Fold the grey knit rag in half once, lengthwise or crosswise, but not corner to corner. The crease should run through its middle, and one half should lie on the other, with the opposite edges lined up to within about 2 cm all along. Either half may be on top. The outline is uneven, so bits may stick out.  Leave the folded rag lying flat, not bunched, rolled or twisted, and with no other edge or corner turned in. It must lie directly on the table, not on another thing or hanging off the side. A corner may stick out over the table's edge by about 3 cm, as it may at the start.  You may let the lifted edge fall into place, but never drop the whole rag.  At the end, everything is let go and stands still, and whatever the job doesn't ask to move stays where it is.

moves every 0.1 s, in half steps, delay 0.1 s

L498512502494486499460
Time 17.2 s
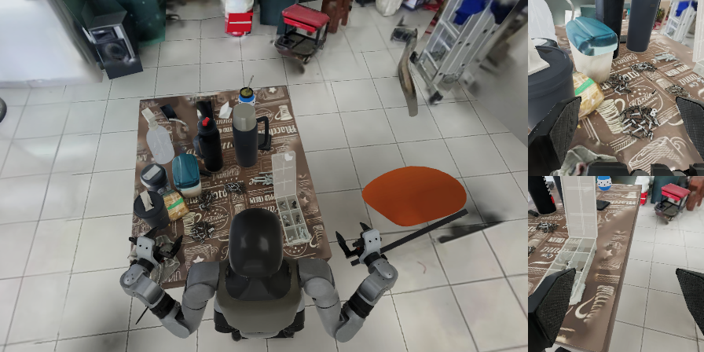C560 R567730335466528590594504534083e553732266 L430730335536526590593493464082e446739270

L496524501488472498460
L494534501482462500463
L492534501480460501482e531500480
L492536501480460501493e528500484
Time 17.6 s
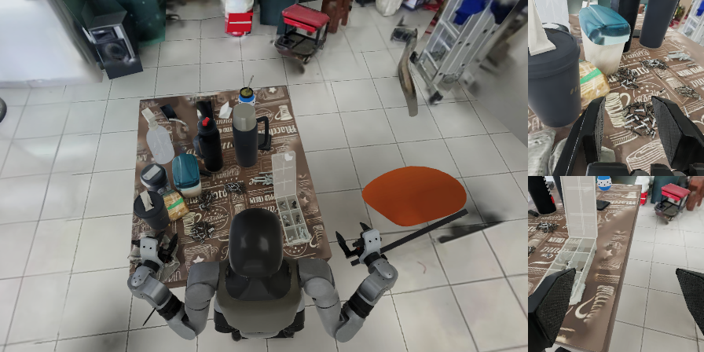C560 R567730335466528590594504534083e553732266 L429735335519533592598490483033e451740269

L496534501480460499500
L497532504482460498500
L494534501480460499500
L494536499480460499500
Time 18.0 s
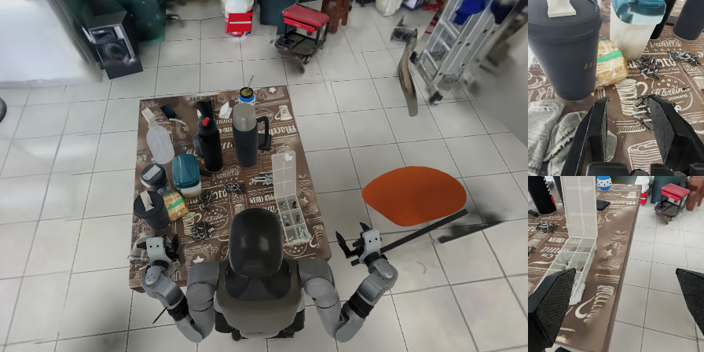C560 R567730335466528590594504534083e553732266 L425742335494545589599490512033e454738265

L509530505484466496500
L512524514489464494500
L511524512489464494500
L509528507487464494500
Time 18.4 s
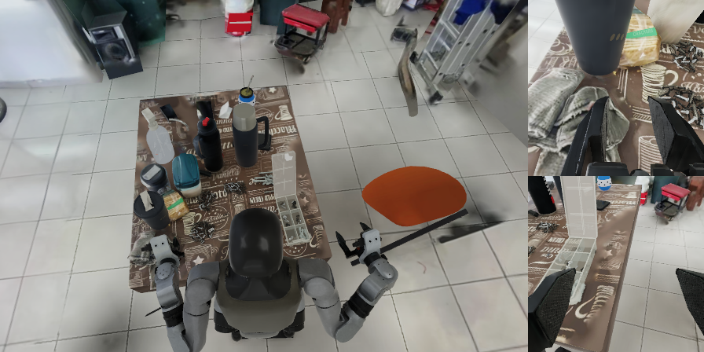C560 R567730335466528590594504534083e553732266 L425748336475556579593492535033e450733259

L506530503484462496500
L506520501490476497500
L506520497488480496500
L503520496488478498500
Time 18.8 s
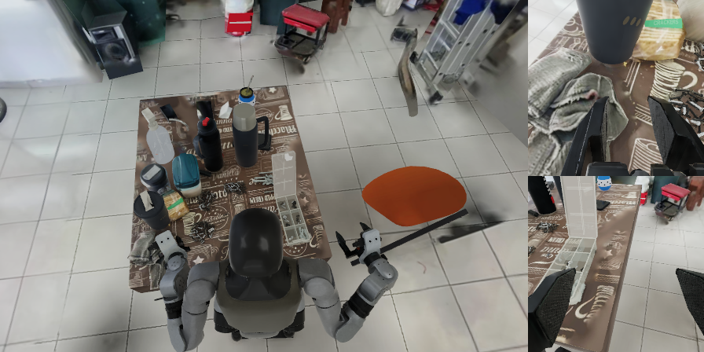C560 R567730335466528590594504534083e553732266 L424752336461562568584494554033e449736263

L504522499488478498500
L503518494490486499500e499506510
L501516494492488499500e493500505
L502512498494488497500
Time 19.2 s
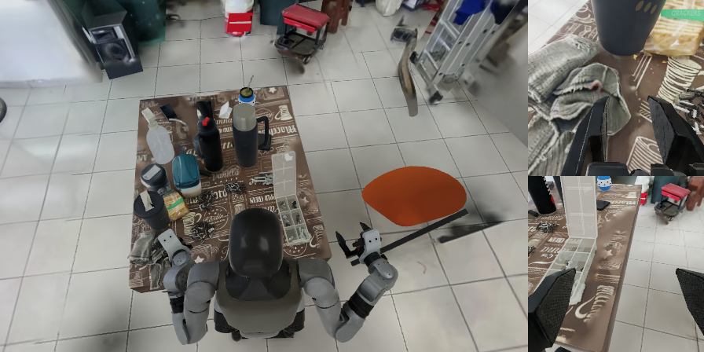C560 R567730335466528590594504534083e553732266 L424755336455565561579498561033e450738267

L504512503495486495500
L504512501494486497500
L502514498492486497500
L502514498494488499500
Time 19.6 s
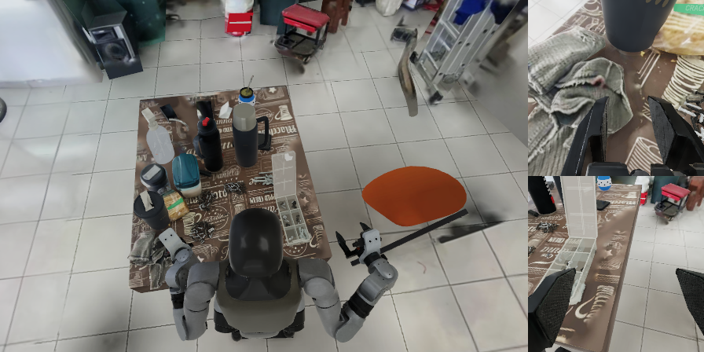C560 R567730335466528590594504534083e553732266 L424757336450568554573499568033e450739269

L502508498496494499500
L504504499e494496497
Le490496497
hold
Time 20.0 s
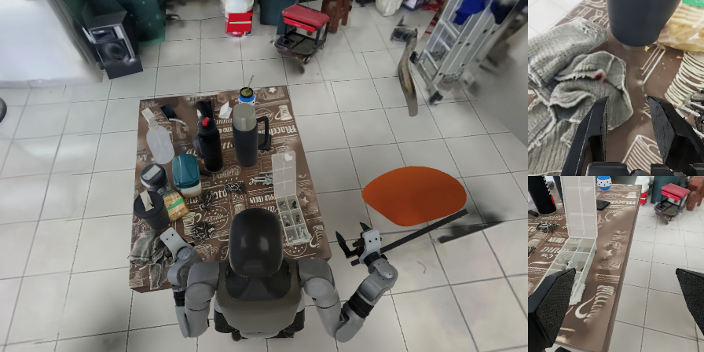C560 R567730335466528590594504534083e553732266 L424758336449568552571500570033e451740270

hold
hold
L501514506
L502530512500504498500
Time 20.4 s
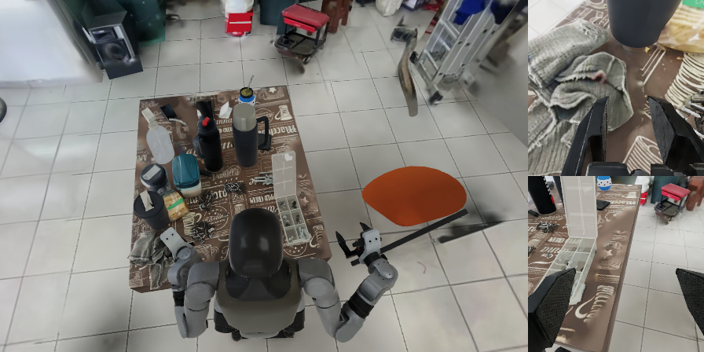C560 R567730335466528590594504534083e553732266 L424758336450569552571499570033e450740270

L497538510
L493536507
L496526503
L496516501
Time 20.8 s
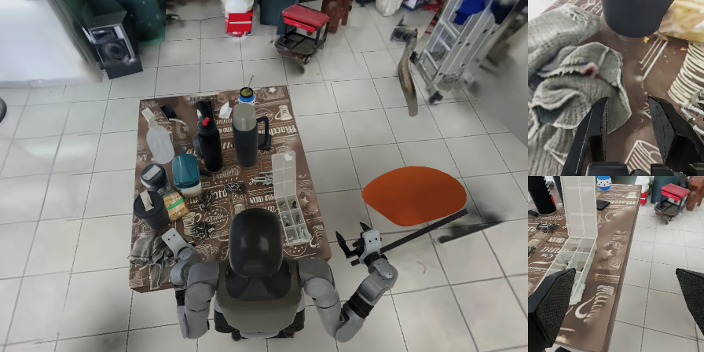C560 R567730335466528590594504534083e553732266 L424765338451569553572499569033e451740269

L498506500500498502468
L498504498500498502468
L504502501500500500482e494496497
L500502498498500502491e493496495
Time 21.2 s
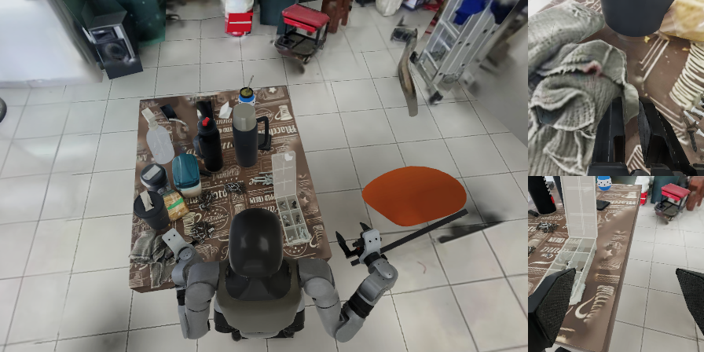C560 R567730335466528590594504534083e553732266 L424765338450568553572499569010e452740269

L500502498498500500491
L502502498500500500491
L500476498
L499448496
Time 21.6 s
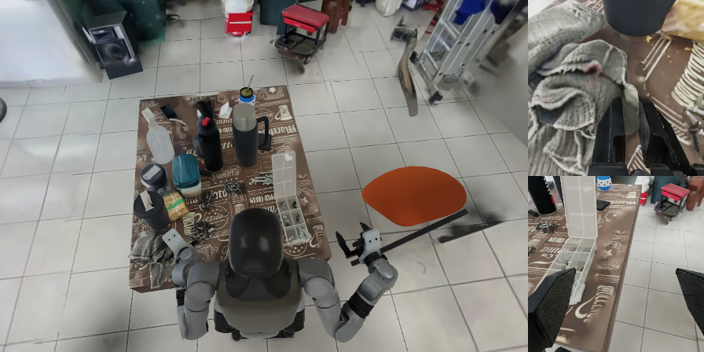C560 R567730335466528590594504534083e553732266 L424765338449569552571500570010e450740269

L498452498
L500472500
L500494498
L500496500
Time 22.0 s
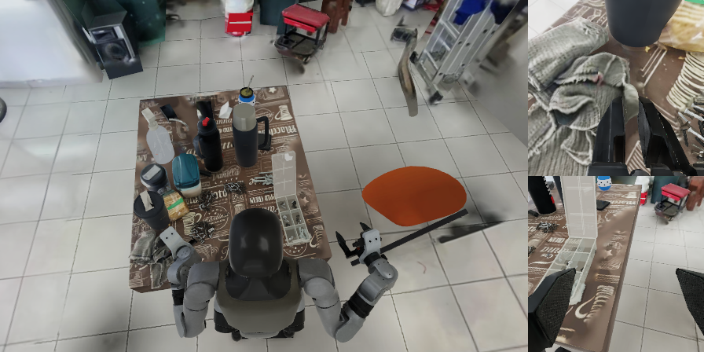C560 R567730335466528590594504534083e553732266 L423759337449569552572500570010e449740270

L500496500
L500496502
L500496502
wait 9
L489476490503500494491
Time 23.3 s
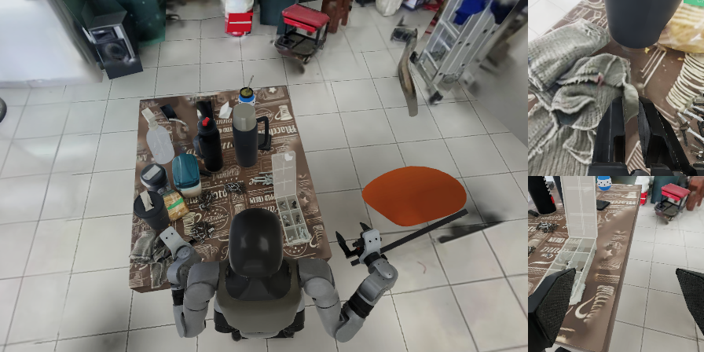C560 R567730335466528590594504534083e553732266 L423759337449569552572500570010e447738269

L479454479507500491491
L466444467519500478491
L459448458528500469491
L448458455537498463491
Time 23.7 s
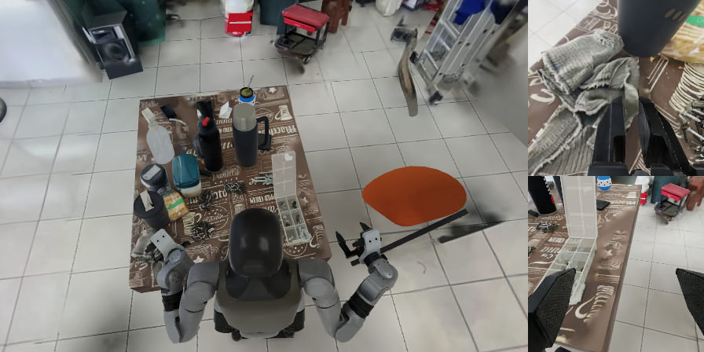C560 R567730335466528590594504534083e553732266 L419752332457569558572488568010e445734264

L438464451539496463491
L452478465528494475491
L451492461525496477491
L447502457528496473491
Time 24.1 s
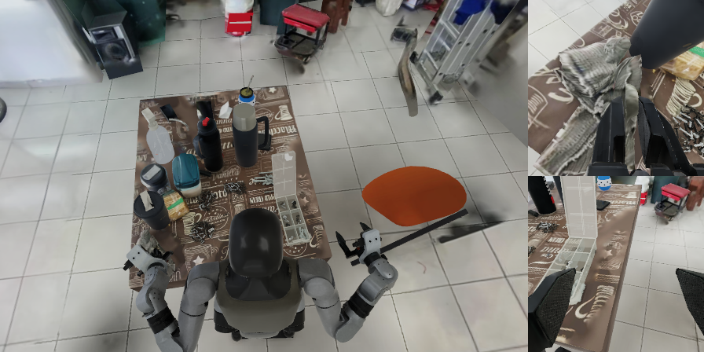C560 R567730335466528590594504534083e553732266 L412747326470563571568461563010e446727256

L432522438528494469491
L435528441526494471491
L452526453517492480491
L463528461512494485491
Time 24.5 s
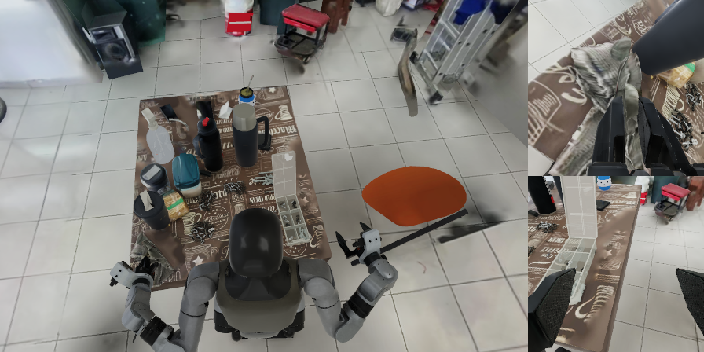C560 R567730335466528590594504534083e553732266 L403751318480556581558441556010e446726255

L470526470514496488491
L470530470512494487491
L475524474510496489491
L479520479507496491491
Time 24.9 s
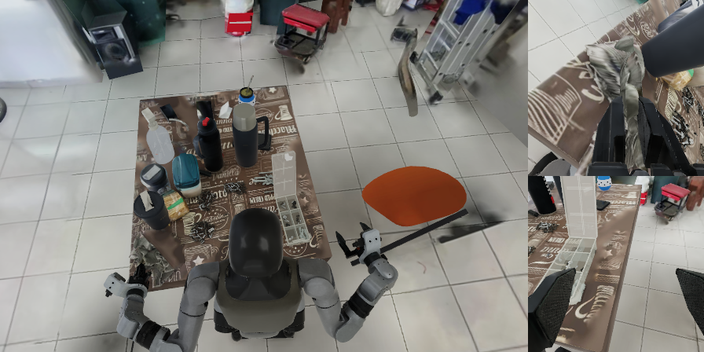C560 R567730335466528590594504534083e553732266 L400756315485550585552430550010e445726255

L482518483505496495491
L486516484505496495491
L486512484
L486510486503496496491
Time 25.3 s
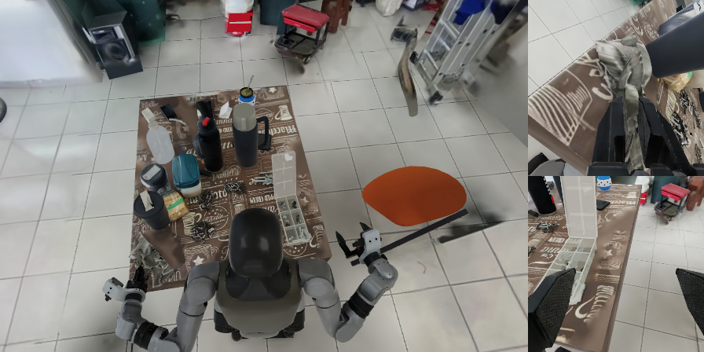C560 R567730335466528590594504534083e553732266 L399758314486547587549427548010e444726256

L488510486
L488510486503496496491
L488508486
L489506488
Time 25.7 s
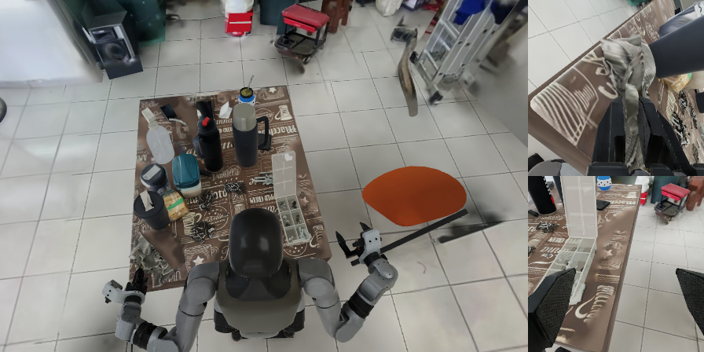C560 R567730335466528590594504534083e553732266 L398760313487546588547424546010e443726256

L489502490
L491500491
L491500491
L491500491
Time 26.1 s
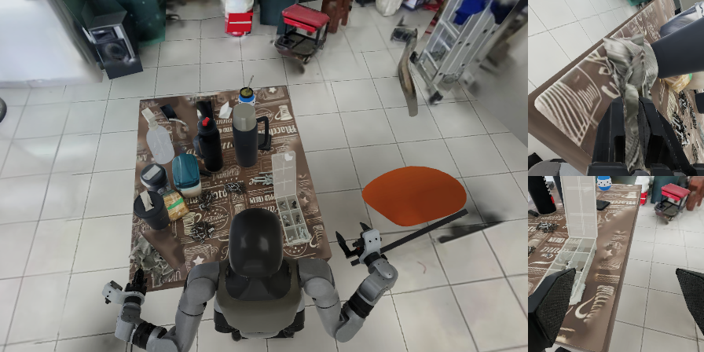C560 R567730335466528590594504534083e553732266 L398760313487546588546424546010e443726257

L491500491
L491500491
L491498491
L491498491
L493498491
L493498491
L493498491
L493498491
L493498491500498502516
L495498493500498502516
L495500495500498502513
L496500497
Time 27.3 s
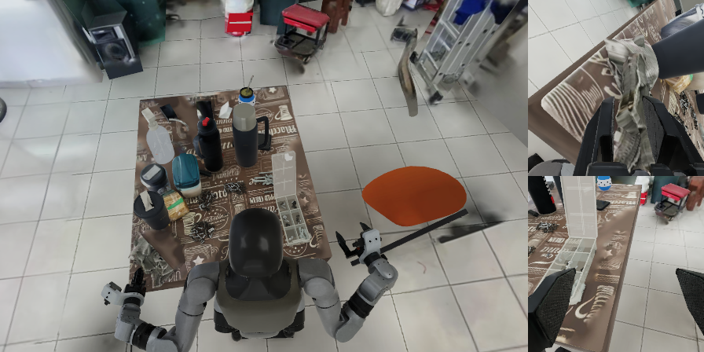C560 R567730335466528590594504534083e553732266 L397760312486546588547425546024e443726257

hold
hold
hold
L493466477498500500516
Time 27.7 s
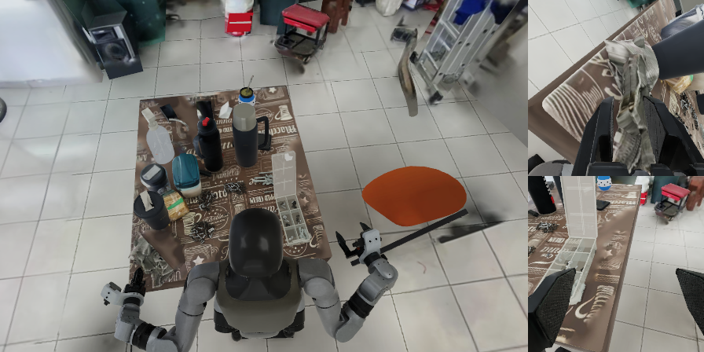C560 R567730335466528590594504534083e553732266 L397760312486546588547425547027e443724255

L490432456498500500516
L494438467502500498509
L499462494506500499500
L501486504506500499500
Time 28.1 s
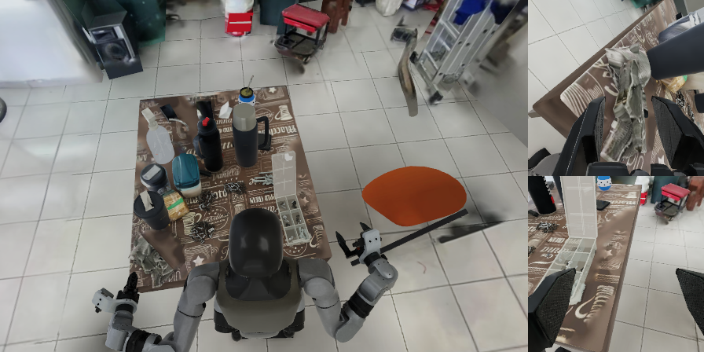C560 R567730335466528590594504534083e553732266 L396752306485547587547426548039e442721253

L502494502
L500496502
L500496502
hold
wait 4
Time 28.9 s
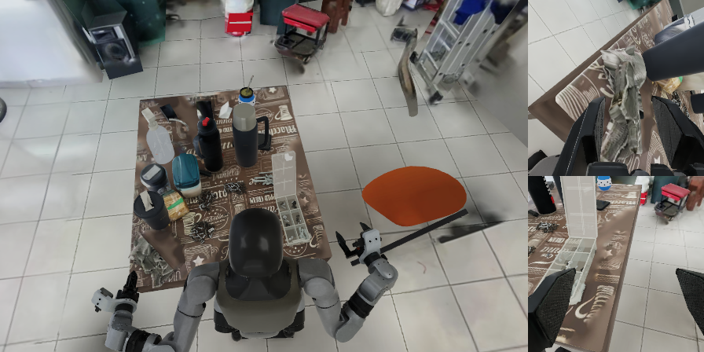C560 R567730335466528590594504534083e553732266 L396752307485546587547425547039e442721253

hold
hold
hold
hold
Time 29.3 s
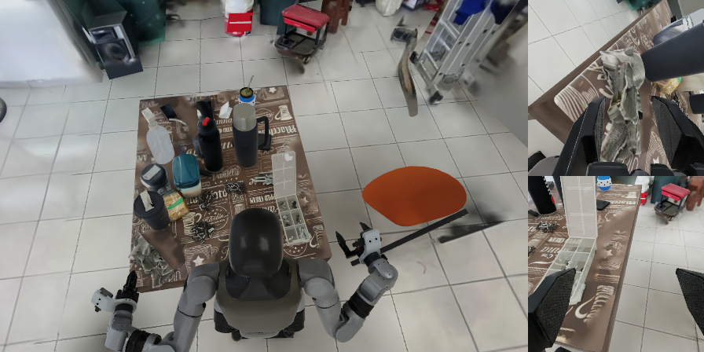C560 R567730335466528590594504534083e553732266 L396752307485546588547425547039e442721253

hold
hold
hold
hold
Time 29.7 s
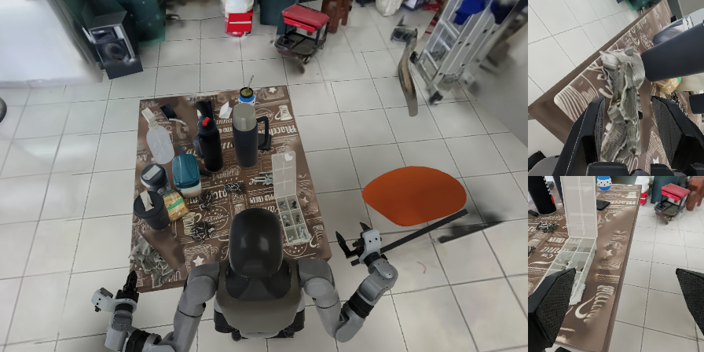C560 R567730335466528590594504534083e553732266 L396752307485546588547425547039e442721253

hold
hold
hold
hold
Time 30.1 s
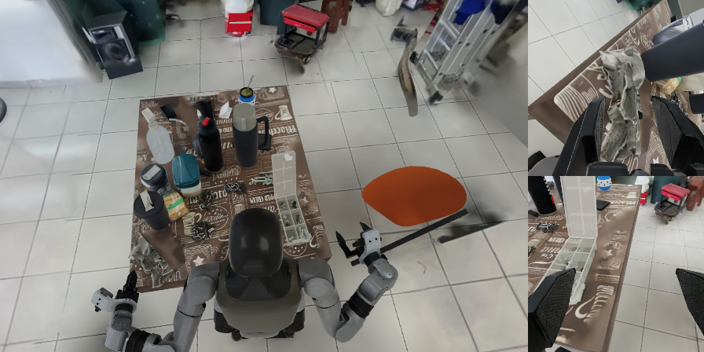C560 R567730335466528590594504534083e553732266 L396752307485546588547425547039e442721253

done
